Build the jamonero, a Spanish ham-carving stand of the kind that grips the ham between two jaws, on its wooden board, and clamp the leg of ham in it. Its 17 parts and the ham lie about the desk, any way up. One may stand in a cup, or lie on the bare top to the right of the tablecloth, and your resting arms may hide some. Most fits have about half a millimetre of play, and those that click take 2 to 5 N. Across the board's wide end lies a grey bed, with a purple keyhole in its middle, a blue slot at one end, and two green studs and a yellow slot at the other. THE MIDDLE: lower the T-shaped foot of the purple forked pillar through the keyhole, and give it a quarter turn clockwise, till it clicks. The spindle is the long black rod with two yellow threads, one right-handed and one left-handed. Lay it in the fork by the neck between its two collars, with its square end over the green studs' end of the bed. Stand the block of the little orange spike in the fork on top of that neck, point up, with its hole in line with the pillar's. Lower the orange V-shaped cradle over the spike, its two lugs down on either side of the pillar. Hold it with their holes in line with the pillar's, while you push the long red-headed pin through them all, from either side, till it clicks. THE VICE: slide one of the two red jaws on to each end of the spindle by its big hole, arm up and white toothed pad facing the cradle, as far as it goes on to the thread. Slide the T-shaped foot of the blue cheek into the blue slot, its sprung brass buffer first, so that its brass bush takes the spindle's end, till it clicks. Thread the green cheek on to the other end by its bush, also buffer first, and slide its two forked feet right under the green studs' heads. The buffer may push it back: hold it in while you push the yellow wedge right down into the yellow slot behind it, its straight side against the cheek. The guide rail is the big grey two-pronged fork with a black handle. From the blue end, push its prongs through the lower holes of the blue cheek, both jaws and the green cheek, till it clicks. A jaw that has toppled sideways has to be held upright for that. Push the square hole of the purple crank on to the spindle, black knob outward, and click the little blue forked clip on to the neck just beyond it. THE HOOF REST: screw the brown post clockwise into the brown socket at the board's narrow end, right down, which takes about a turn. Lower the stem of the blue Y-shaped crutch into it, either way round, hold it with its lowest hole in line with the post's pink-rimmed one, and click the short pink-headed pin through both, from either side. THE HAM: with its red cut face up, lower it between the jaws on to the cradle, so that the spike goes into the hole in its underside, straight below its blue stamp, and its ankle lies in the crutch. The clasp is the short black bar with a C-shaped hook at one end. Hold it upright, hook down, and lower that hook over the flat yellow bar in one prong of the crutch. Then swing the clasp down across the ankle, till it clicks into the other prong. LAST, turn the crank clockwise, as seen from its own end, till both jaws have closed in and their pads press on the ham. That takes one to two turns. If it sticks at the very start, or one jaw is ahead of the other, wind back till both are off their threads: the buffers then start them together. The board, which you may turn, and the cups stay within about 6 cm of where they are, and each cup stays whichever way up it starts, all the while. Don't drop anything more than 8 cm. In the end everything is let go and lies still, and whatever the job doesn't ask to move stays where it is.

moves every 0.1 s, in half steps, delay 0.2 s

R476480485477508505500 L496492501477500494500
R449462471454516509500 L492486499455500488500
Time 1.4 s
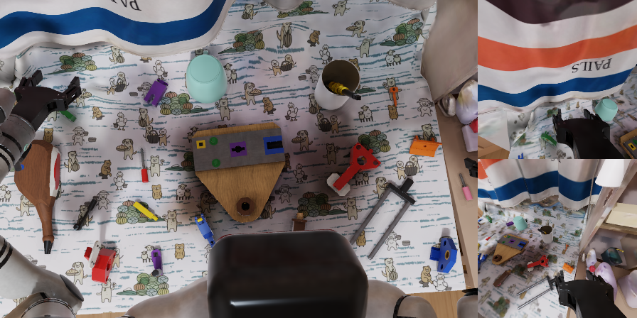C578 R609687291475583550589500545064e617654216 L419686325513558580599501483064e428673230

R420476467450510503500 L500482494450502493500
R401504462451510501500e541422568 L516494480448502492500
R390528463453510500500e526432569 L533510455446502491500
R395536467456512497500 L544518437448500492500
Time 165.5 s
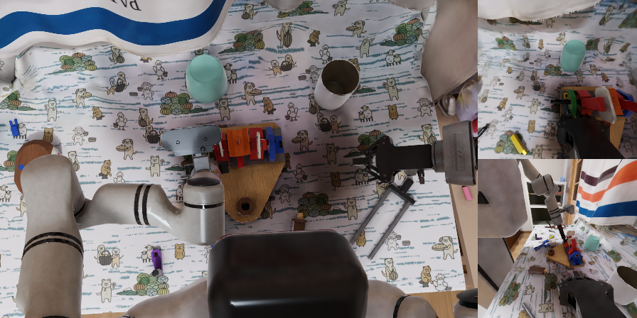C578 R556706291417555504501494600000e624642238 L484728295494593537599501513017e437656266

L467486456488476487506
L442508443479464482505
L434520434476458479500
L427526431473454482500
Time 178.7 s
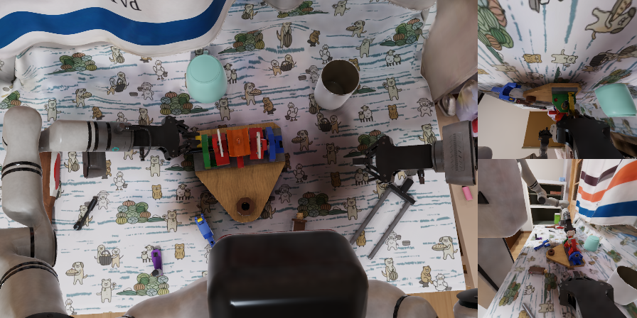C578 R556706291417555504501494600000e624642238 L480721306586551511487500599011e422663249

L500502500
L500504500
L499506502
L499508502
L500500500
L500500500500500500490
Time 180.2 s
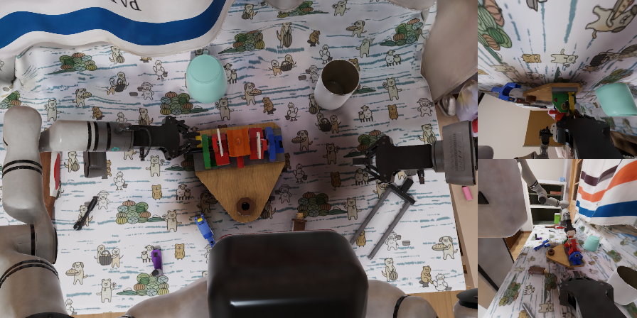C578 R556706291417555504501494600000e624642238 L480721306586549510488500599011e423663250

L496504505
L498502506
L499502504
L499502502
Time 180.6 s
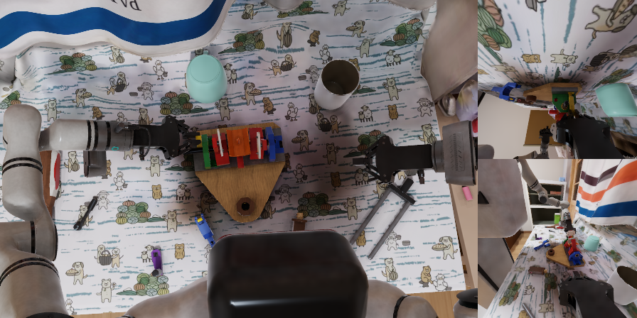C578 R556706291417555504501494600000e624642238 L480721306587549510488501599011e423662251

L499506497
L497510497
L495510496
L494508500
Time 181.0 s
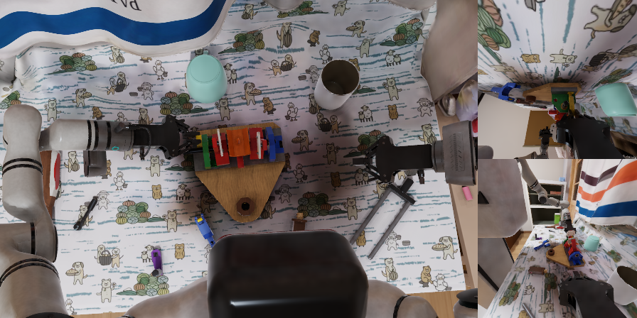C578 R556706291417555504501494600000e624642238 L480721306586549510488500599011e423662251

L495506502
L497504503
L499504504
L499504502
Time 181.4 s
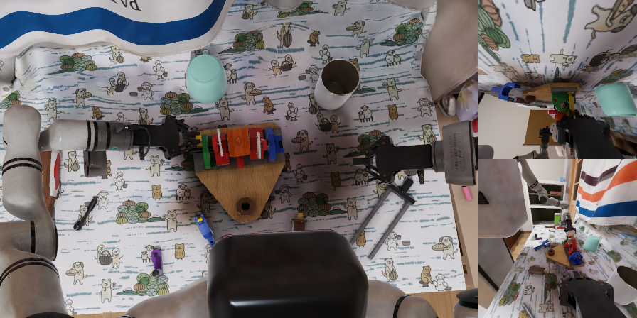C578 R556706291417555504501494600000e624642238 L480721307587549510488500599011e423662251

L501504498
L498504499
L496506499
L496506499
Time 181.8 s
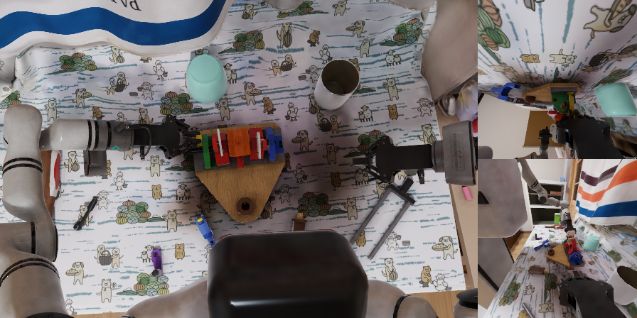C578 R556706291417555504501494600000e624642238 L480721307586550510488500599011e423662251

L496506499
L498506499
L498508499
L500500500
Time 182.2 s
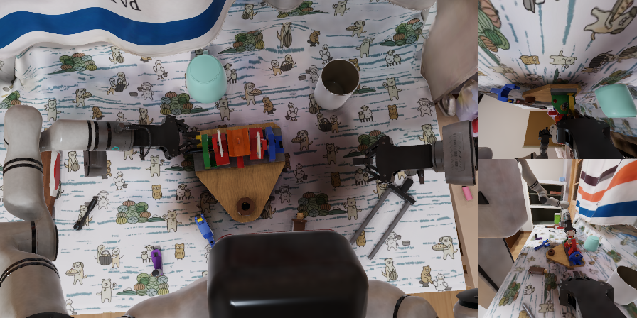C578 R556706291417555504501494600000e624642238 L480722307586549511488500599011e423662251

L500500500
hold
hold
hold
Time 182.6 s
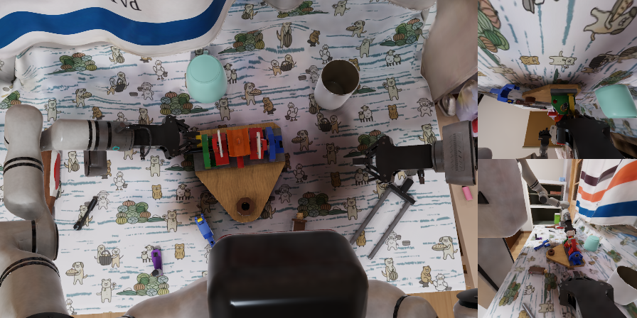C578 R556706291417555504501494600000e624642238 L480722307586550510488500599011e423662252

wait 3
L498506499
L498512499
L498510499
L496510499499500504490
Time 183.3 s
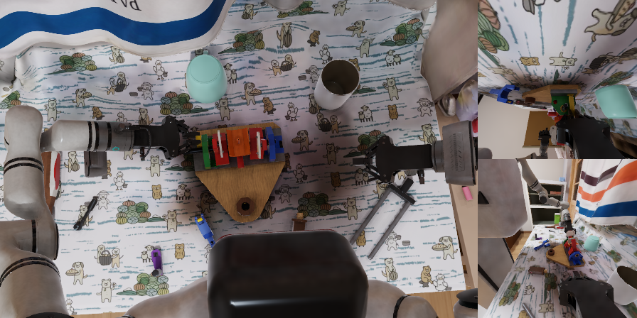C578 R556706291417555504501494600000e624642238 L480722307586549511488500599011e423662252

L496512499
L494514498
L494516500
L494516500
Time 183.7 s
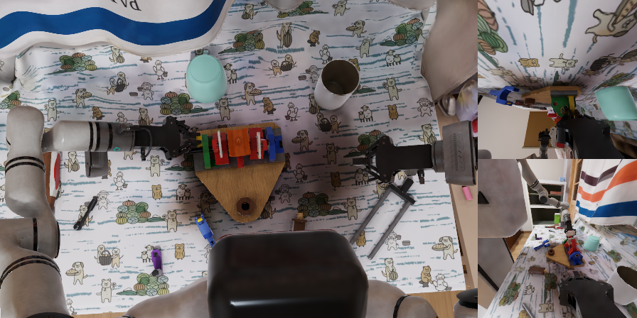C578 R556706291417555504501494600000e624642238 L480724307586549511488500599011e424662253

L500500500500500500490
hold
hold
hold
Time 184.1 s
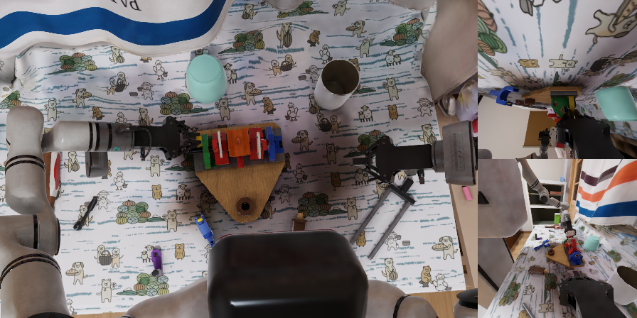C578 R556706291417555504501494600000e624642238 L480724307587549510488500599011e424661254

hold
L500502500500500500514
hold
hold
L500498500500502500494
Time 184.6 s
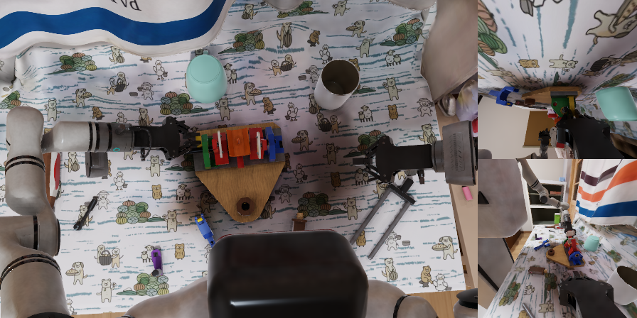C578 R556706291417555504501494600000e624642238 L480724307587549511488500599016e424661253

L501498498500502500492
L500498500500500500494
hold
hold
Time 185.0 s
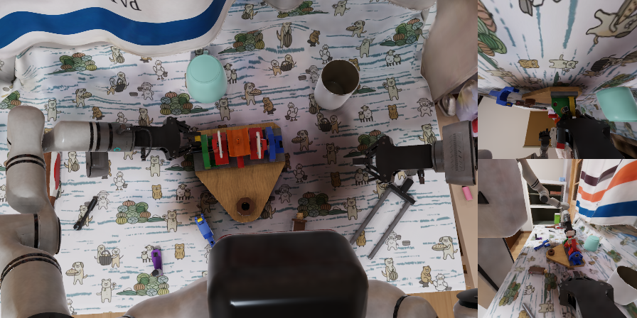C578 R556706291417555504501494600000e625642238 L480724307587549510488500599016e424661254

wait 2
R523516495513490481526 L481488500
R548532490527478461526 L463478497
R564538489530472451521 L440464485501498498500
R564538489528472451505 L427452474501496496500
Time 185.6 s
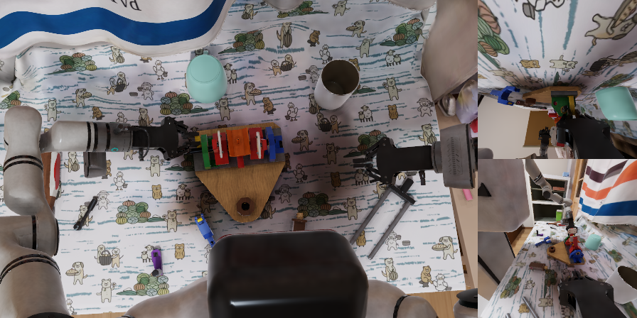C578 R558708290421562503495488599013e625640238 L478723306587549510488500599015e423661252

R564540489526470450500 L423448447504494495500
R564540487522466451500 L427446425505494493500
R564538489519464452500 L434452406503492491500
R560534492518462451500 L441452404503492491500
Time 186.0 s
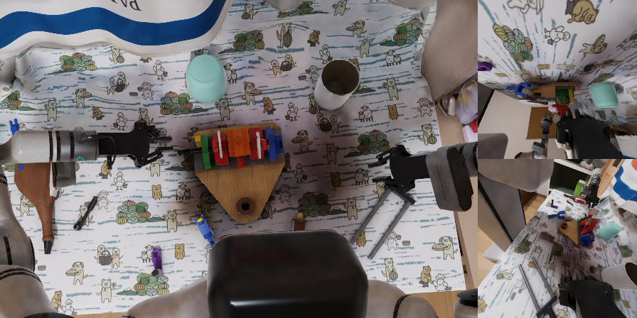C578 R569715288443582504472476593026e628633236 L467714302588546513486499599015e415660245

R560534492513460452500 L467474439502494494500
R560534494511458453500 L487494478
R560534492506458453500
R556534492504458453500
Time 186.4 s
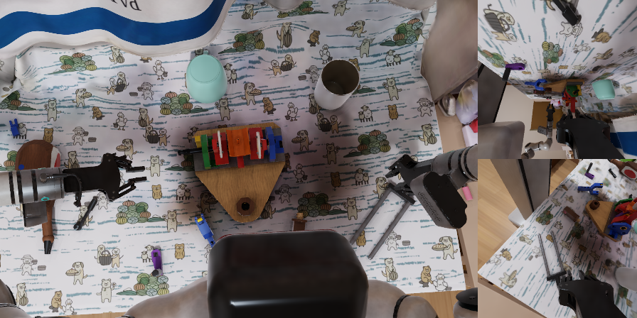C578 R583724285477597502437484576026e629628241 L456706285589541518481497598015e410662227

R529518497503474474500e489520526
R503504503503490492500
hold
hold
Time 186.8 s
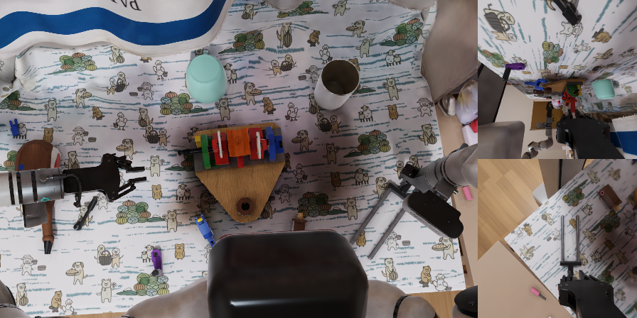C578 R592729283501600502420500560026e627629247 L456705285589541518481497598015e410662226

hold
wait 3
R501510498
R501518498
R500520500
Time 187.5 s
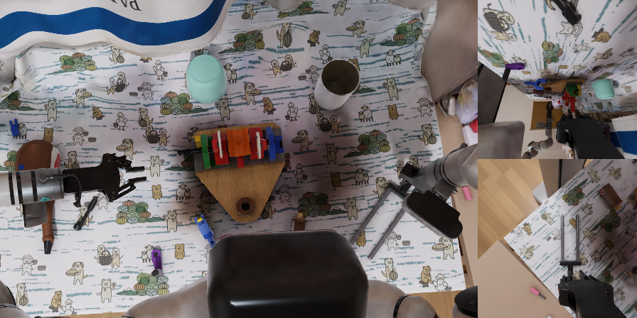C578 R592729283502600503420500560026e626630247 L456705285589541518481497598015e410662226

R502516501
R502516501499502502500
R502516501
R500514500
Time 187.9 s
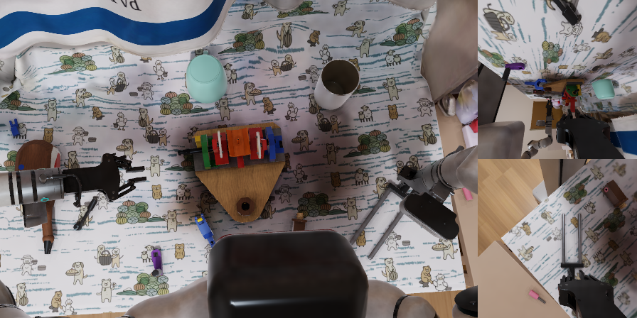C578 R592733283502600502420500560026e626632247 L456705285589541518481497598015e410662226

R500510500
R499508502
R499508502
R501510503
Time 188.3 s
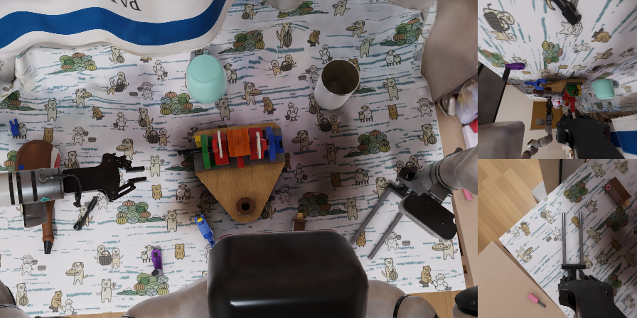C578 R592735283502600502421500561026e626634246 L456705285589541518481497598015e410662226

R501510503
R499508502
R499506502
R501506503
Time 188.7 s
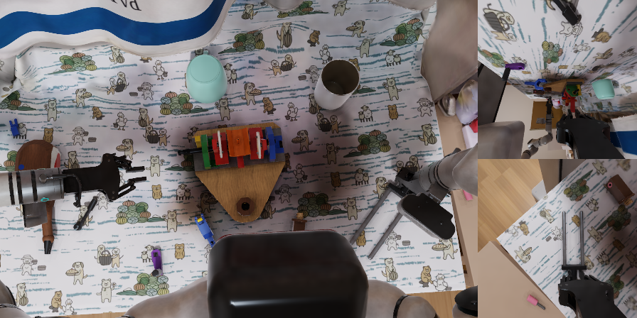C578 R592737283502600502421500561026e625635246 L456705285589541518481497598015e410662226

R502508501
R500508500
R499508502
R499506502
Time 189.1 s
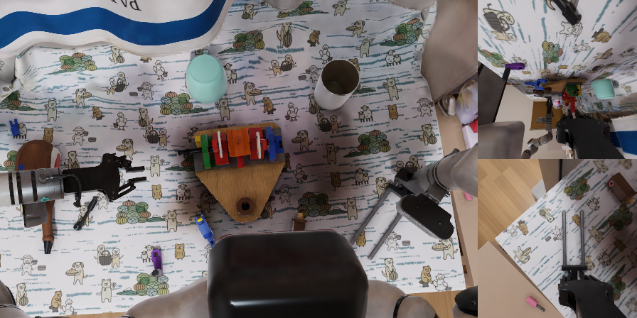C578 R592738283501600502421500561026e625635246 L456705285589541518481497598015e410662226

R499506502
R501508503
R501508503
R500506500
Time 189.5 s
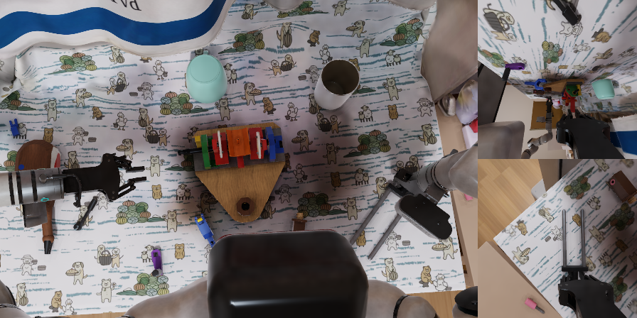C578 R592739283501600502421500561026e625636246 L456705285589541518481497598015e410662226

R500502500500500500474
R499500502500500500474
R499500502500500500485
R499500502500500500486
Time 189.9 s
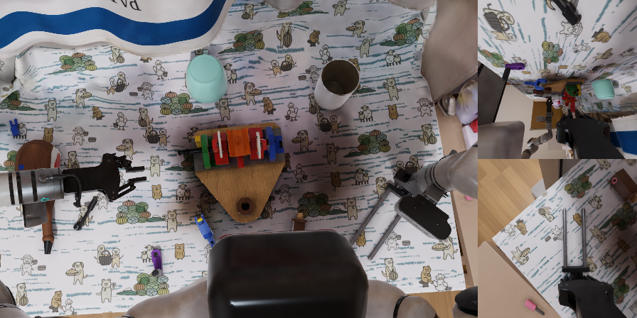C578 R592740283502600502420500561016e625637246 L456705285589541518481497598015e410662226

R502500501500500500486
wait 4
R492476512500510500490
R483452524500518500490
R459456555502536501490
R443476571499552502490
R423484583501556504490
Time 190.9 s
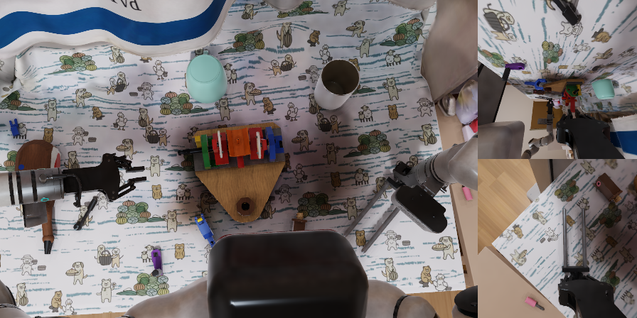C578 R590735286502600501428500570016e623636250 L456705285589541518481497598015e410662226

R424484581501556504490
R425486577499554504490
R429486572499552504490
R435494551499536504490
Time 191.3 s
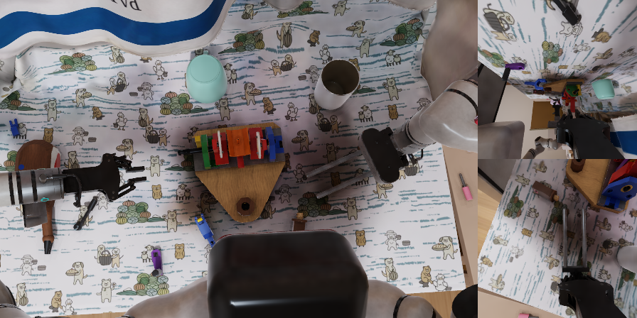C578 R578731302501600501464499593016e613640264 L456705285589541518481497598015e410662226

R442504530499522502490
R469506510500510500490
R486502503
hold
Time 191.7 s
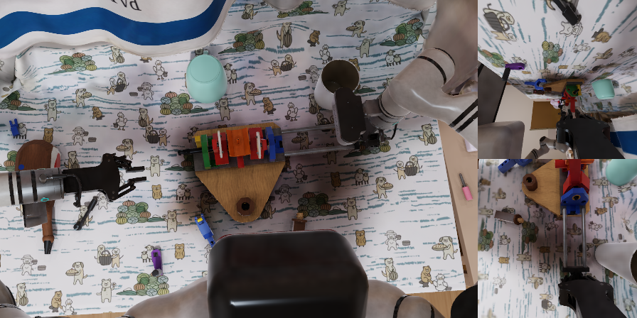C578 R567731311499600500488500599016e603642273 L456705285589541518481497598015e410662226

hold
hold
hold
L533474514507502505540
L566446528514504509540
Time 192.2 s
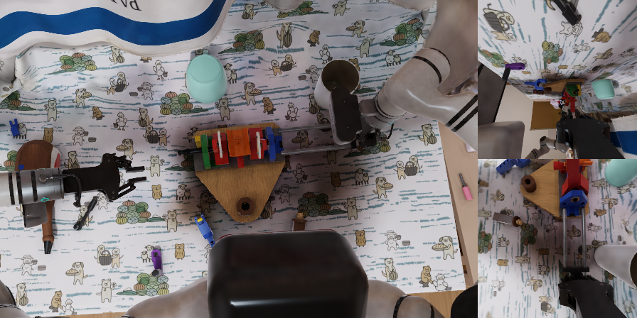C578 R566731312499600501488499599016e602643273 L456705285589541518481497598015e410663226

L576456530517504506534
L570480523511502504515
L569492521507502505506
L546492514506502502500
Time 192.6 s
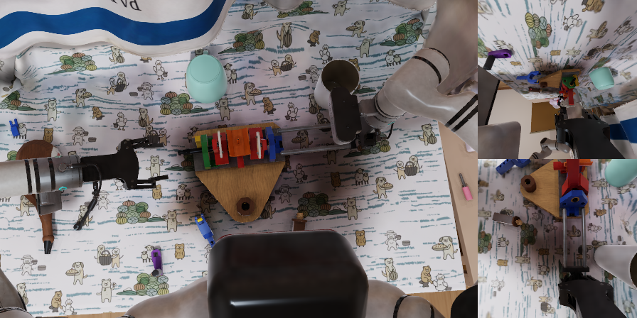C578 R566731312499600501488499599016e602643273 L467698290588544520483488598057e413665224

L546498514506502502500
L559502519507502505500
L575500523509502503500
L548500515
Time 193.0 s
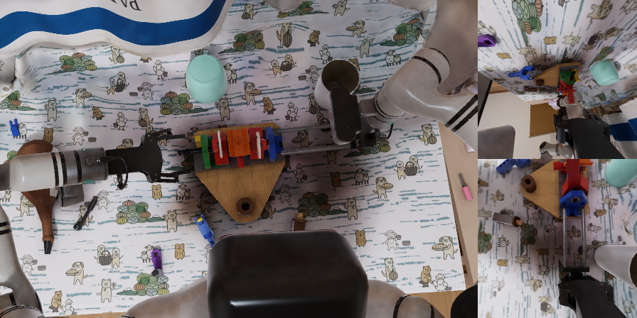C578 R566731312499600501488499599016e602643273 L478697293587545521484484597060e417668225

L547504511504502501500
L559512513505502504500
L569510514508502503500
L547508511506502502500
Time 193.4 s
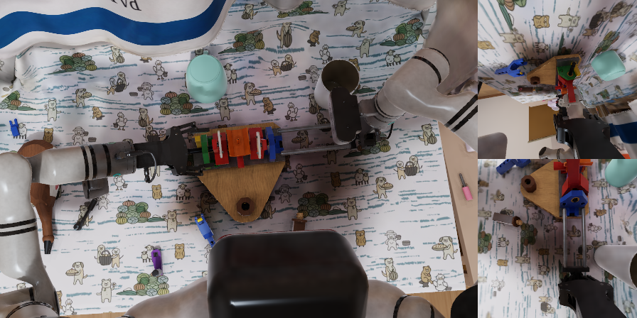C578 R566731312499600501488499599016e602643273 L487698296586546523485481597060e422671227

L538510505506502502500
L535514504
L533514501504502501500
L527512501e496498499
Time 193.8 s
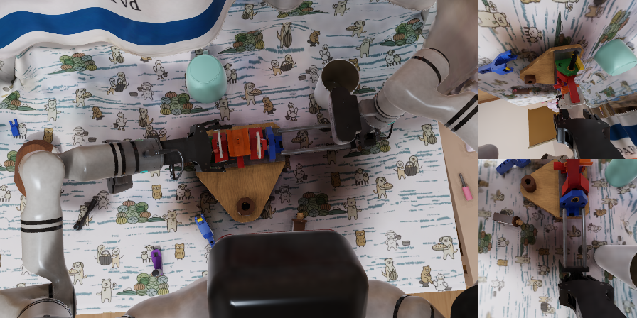C578 R566731312499600501488499599016e602643273 L497700298585547524487476596060e428674228

L523510502503500503500e490496499
L514508503
L510508501
L513506500
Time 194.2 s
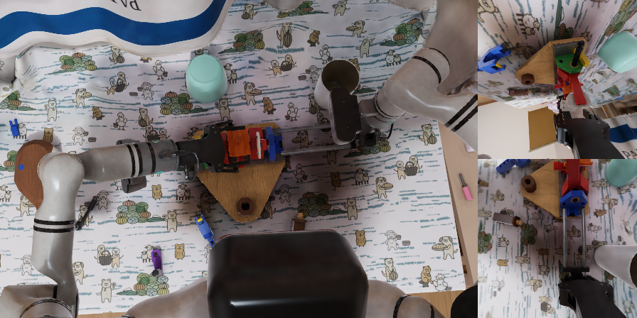C578 R566731312499600501488499599016e602643273 L503703299585548524488474596060e428674228

L513506500502502501500e491496501
L515506499e487494502
L506504500
L504502501
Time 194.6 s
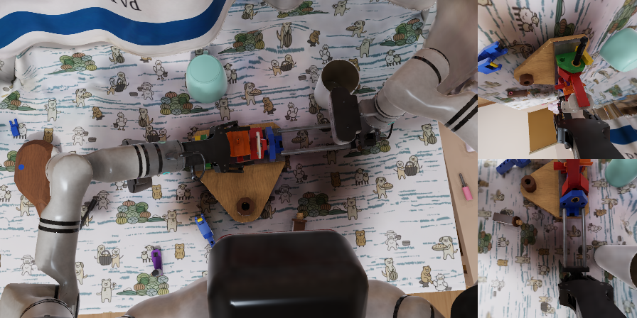C578 R566731312499600501488499599016e602643273 L506704299585548524488473595060e428674228

hold
hold
Le489496500
Le489496500
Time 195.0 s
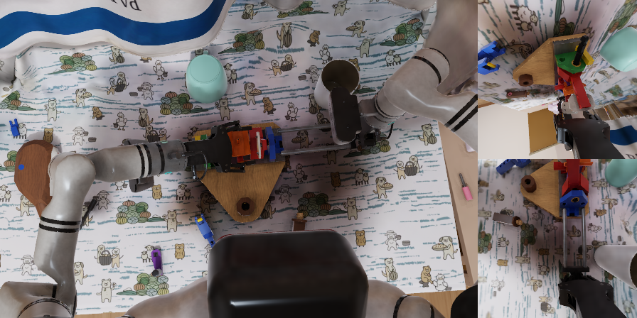C578 R566731312499600501488499599016e602643273 L506705299584548524488473595060e428674228

hold
hold
hold
hold
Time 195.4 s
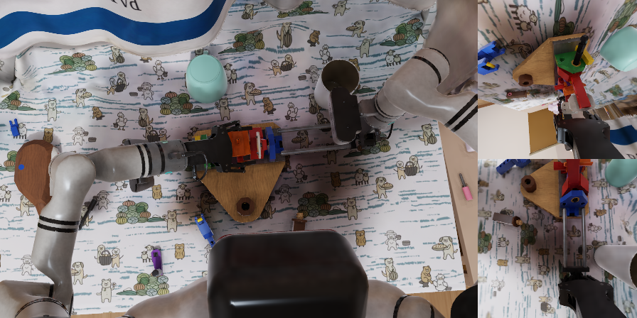C578 R566731312500600501488499599016e602643273 L506705299584548524488472595060e426673228

L510506501
L516512504503500499500
L518512502
L514510503501500498500
L512510502503500499500e492496504
L509506503e488494504
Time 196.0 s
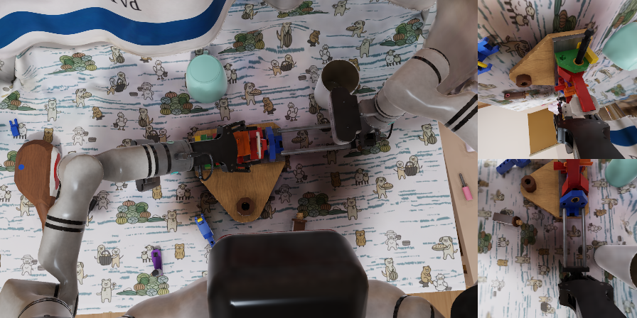C578 R566731312500600501488499599016e602643273 L509706300585547524488471595060e428674228

L505504504
L509506503
L512506502
L508502503501502498460
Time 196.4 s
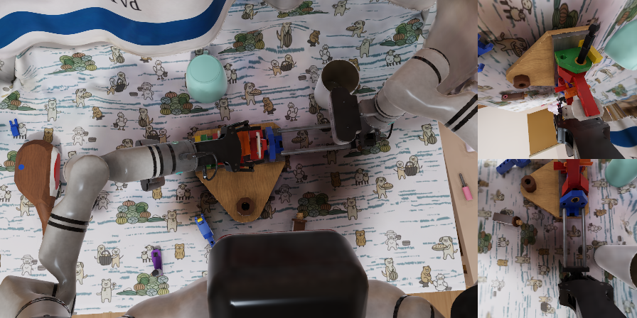C578 R566731312500600501488499599016e602643273 L511708300585546525488471595060e427673229

L502500501501502498460e492496505
L500498500500500500460e490496503
L500500500500500500460
L500500500500500500460
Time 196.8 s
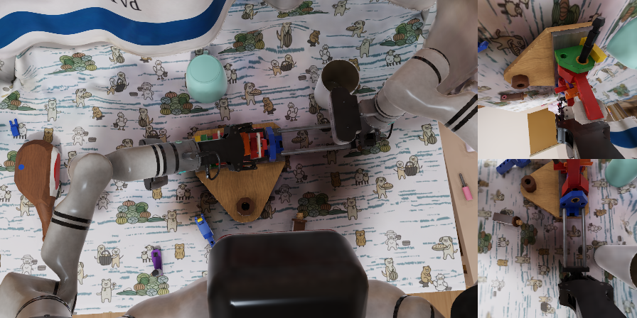C578 R566731312500600501488499599016e602643273 L512709300585546524489471595051e427673230

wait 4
L500498506489500500490
L500498513479500499490
L501498509485502499490
L500500506487502500490
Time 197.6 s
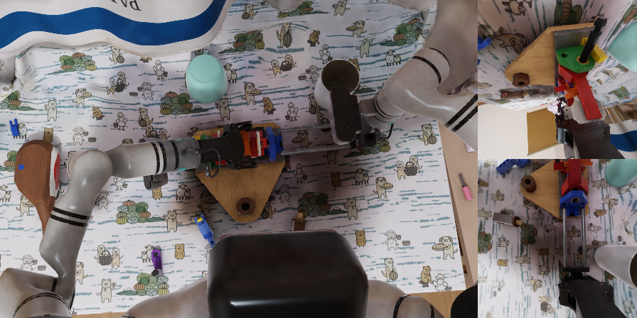C578 R566731312500600501488499599016e602643273 L512708301585547523487476596051e427672232

L499500508481500500490
L499500508483500500490
L500500506483502500490
L501500509481502500490
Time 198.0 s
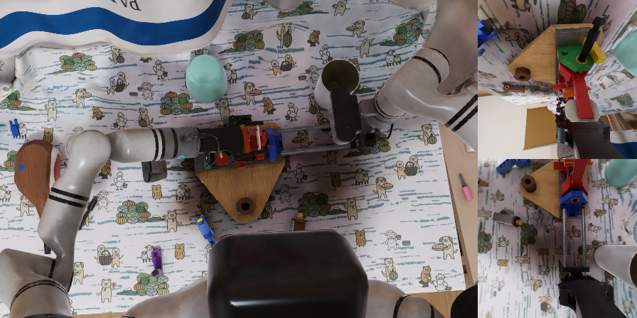C578 R566731312500600501488499599016e602643273 L512708304586548517487488598051e426670239

L502500507483502500490
L501500503491502501490
hold
hold
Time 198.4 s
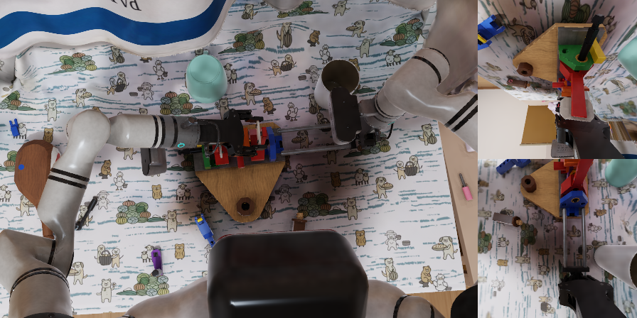C578 R566731312500600501488499599016e602643273 L512708306586550512487499599051e427668246

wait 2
R498500499
R494500500499498502490
R492500499
R494502500
R493500502
